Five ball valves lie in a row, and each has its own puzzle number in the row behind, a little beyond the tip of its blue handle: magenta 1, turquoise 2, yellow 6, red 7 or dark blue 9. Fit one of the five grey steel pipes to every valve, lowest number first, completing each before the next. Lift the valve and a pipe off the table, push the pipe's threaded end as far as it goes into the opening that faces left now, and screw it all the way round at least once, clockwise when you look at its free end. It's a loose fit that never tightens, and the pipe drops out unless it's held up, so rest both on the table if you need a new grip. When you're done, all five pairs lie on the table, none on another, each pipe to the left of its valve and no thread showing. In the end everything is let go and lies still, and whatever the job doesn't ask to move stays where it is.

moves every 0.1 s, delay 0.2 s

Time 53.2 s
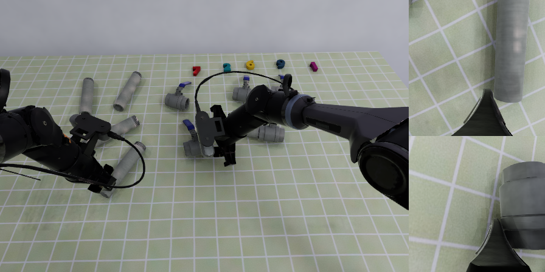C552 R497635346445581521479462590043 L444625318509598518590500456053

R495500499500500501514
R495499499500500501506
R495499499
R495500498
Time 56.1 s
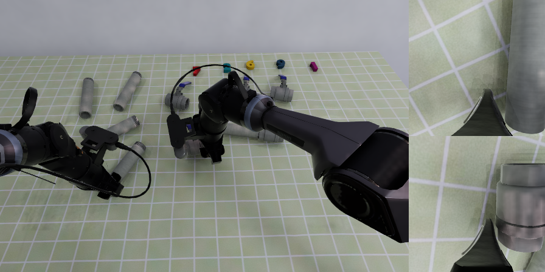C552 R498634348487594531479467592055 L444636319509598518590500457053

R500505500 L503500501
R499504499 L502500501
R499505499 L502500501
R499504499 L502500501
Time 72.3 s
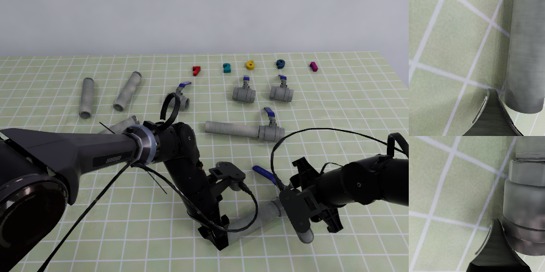C552 R548635311482592534460461583043 L506634289533584457537446424044

L502499500
L502499501
L502499501
hold
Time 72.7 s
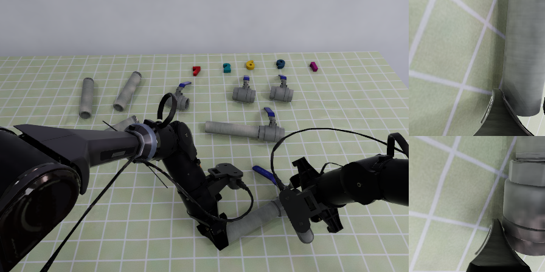C552 R548635311482592534460461583043 L507634288536579451534440427038

L501499500504500502485
L502498500509499504485
L504497502521499510492
L506497504531498514492
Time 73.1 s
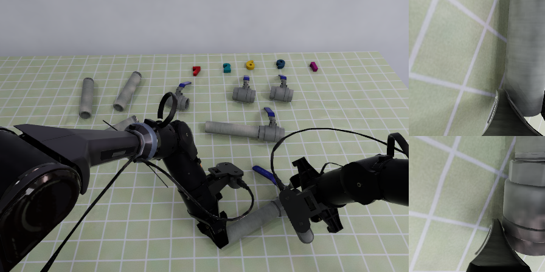C552 R548635311482592534460461583043 L507634288536580452534441427032

L507496505541498518492
L507496507548498520490
L507496507552499521490
L507496507554500521490
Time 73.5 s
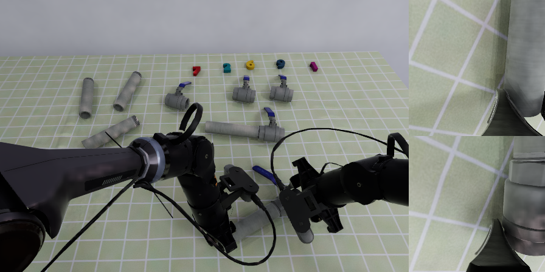C552 R548635311482592534460461583043 L507634288518596480544474414032

L507496508550501519490
L506497507546501517490
L507497507535502512490
L507497506525502507490
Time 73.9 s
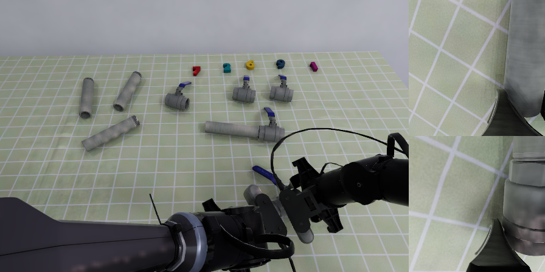C552 R548635311482592534460461583043 L507634288490593534543535417032

L507497505510503500514
L507496503498503495507
L506497502484504488510
L503496501473504483506
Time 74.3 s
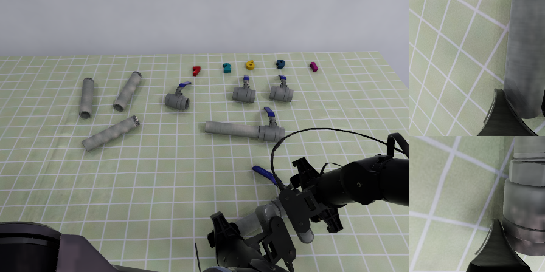C552 R548635311482592534460461583043 L508634289481582555537557427038

L500498499462503478514
L498499497456504475511
L499499496453505473505
L502497497452505471500
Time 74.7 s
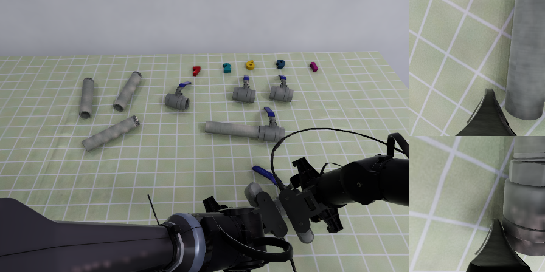C552 R548635311482592534460461583043 L507634289496597525544524414053

L506496499457504472494
L505498497460504476494
L504499496471503483488
L503499496479503487491
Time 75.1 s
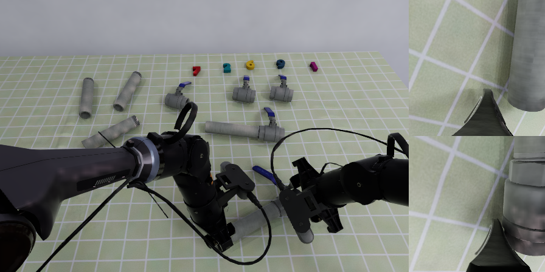C552 R548635311482592534460461583043 L506634289525593472542464417052

L502499497489501493495
L501499499496501496500
hold
hold
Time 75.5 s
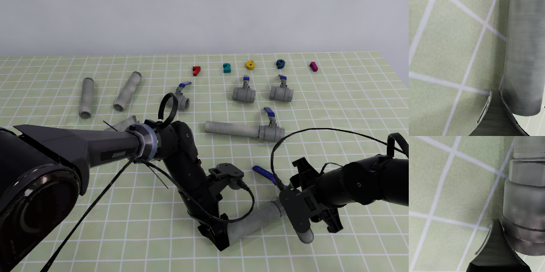C552 R548635311482592534460461583043 L507634288536580451534440427041

hold
hold
L501499501504500502482
L502499501509499505482
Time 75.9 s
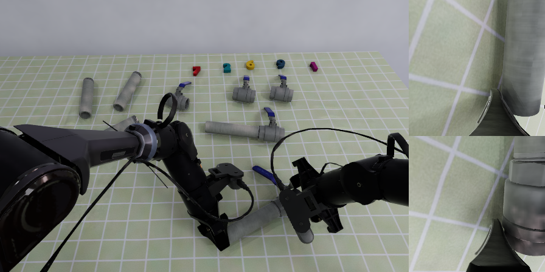C552 R548635311482592534460461583043 L507634288537579451533440427041

L504498503521498510491
L506496505531498515492
L507496506542497519492
L508496507548497520490
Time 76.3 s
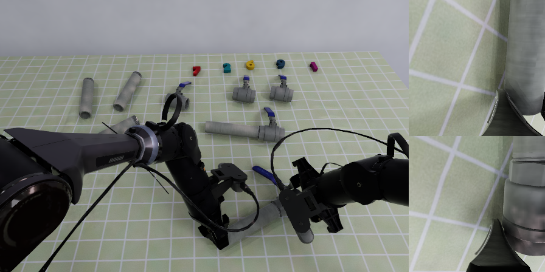C552 R548635311482592534460462583043 L507634288530587461537451421032

L508496506552498521490
L508496507554499521490
L508496508550501518490
L507496508546501516490
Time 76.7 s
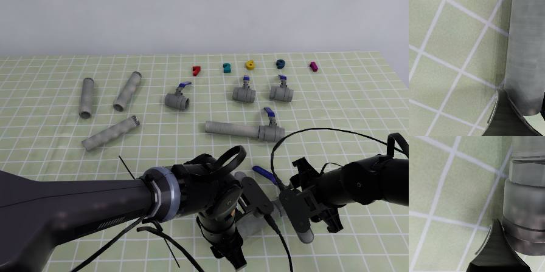C552 R548635311482592534460462583043 L507634288503600507546505411032

L507497507535502511490
L507497506525502507490
L507496504511502501514
L508496502500503496507
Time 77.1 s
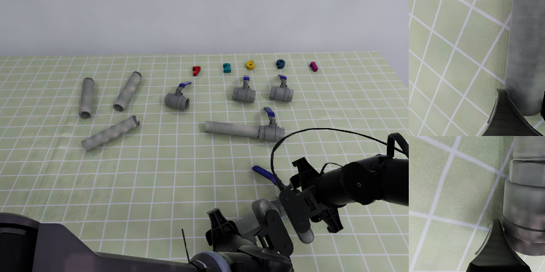C552 R548635311482592534460462583043 L507634289482584551539553425032

L508496501487503490510
L506496500477503485506
L502497499468503480514
L501498498463504477511
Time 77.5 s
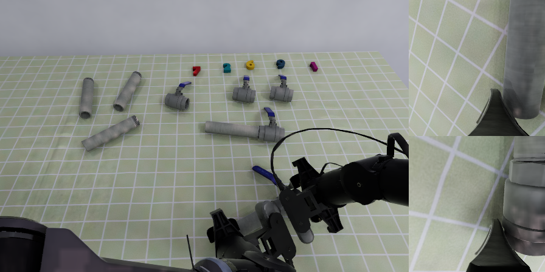C552 R548635311482592534460462583043 L508634289485586548539550423043

L500499497460504476505
L501500496459504476500
L504499497463504477494
L506500497467504479494
